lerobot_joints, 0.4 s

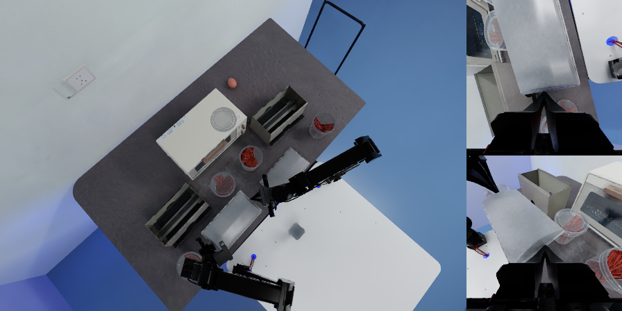R joints 70 80 52 -12 15 8, 184 54 167, 48 62 -62, 80 -60 2, 0. L joints 30 57 53 -78 28 137, 178 310 165, 33 -31 -89, -88 25 -41, 0. Camera 154 203 1314, 18 -19 -96, -72 -69 0
{"right_j1.pos": 69.8, "right_j2.pos": 79.7, "right_j3.pos": 52.0, "right_j4.pos": -11.6, "right_j5.pos": 15.2, "right_j6.pos": 8.1, "right_grip.pos": 0, "left_j1.pos": 29.6, "left_j2.pos": 56.7, "left_j3.pos": 52.9, "left_j4.pos": -77.8, "left_j5.pos": 28.0, "left_j6.pos": 137.4, "left_grip.pos": 0}

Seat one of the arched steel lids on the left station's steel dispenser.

{"right_j1.pos": 67.4, "right_j2.pos": 86.8, "right_j3.pos": 68.4, "right_j4.pos": -20.2, "right_j5.pos": 13.2, "right_j6.pos": 7.1, "right_grip.pos": 0, "left_j1.pos": 34.3, "left_j2.pos": 68.8, "left_j3.pos": 69.2, "left_j4.pos": -86.8, "left_j5.pos": 30.3, "left_j6.pos": 144.0, "left_grip.pos": 0}
